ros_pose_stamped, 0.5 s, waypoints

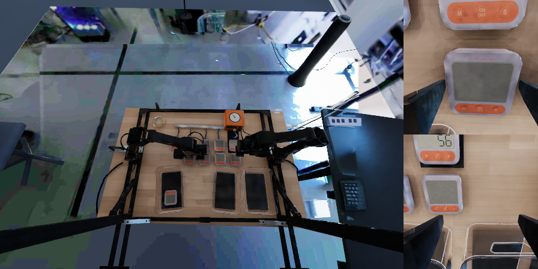R -10 -263 123, 0 -1 -100, -1 -100 1, 79. L -4 99 28, 0 2 -100, -3 -100 -2, 78. Camera -275 24 1013, 41 0 -91, 1 -100 1
right_pose: {position: {x: -0.0102, y: -0.2629, z: 0.1229}, orientation: {x: 1.000, y: -0.006, z: -0.002, w: 0.005}}
right_gripper: {position: 0.0795}
left_pose: {position: {x: -0.0040, y: 0.0986, z: 0.0284}, orientation: {x: -1.000, y: 0.013, z: 0.000, w: 0.009}}
left_gripper: {position: 0.0782}

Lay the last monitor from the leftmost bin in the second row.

right_pose: {position: {x: -0.0102, y: -0.2628, z: 0.1229}, orientation: {x: 1.000, y: -0.006, z: -0.002, w: 0.005}}
right_gripper: {position: 0.0798}
left_pose: {position: {x: -0.0596, y: 0.1214, z: 0.1242}, orientation: {x: -0.942, y: 0.335, z: -0.004, w: 0.008}}
left_gripper: {position: 0.0798}
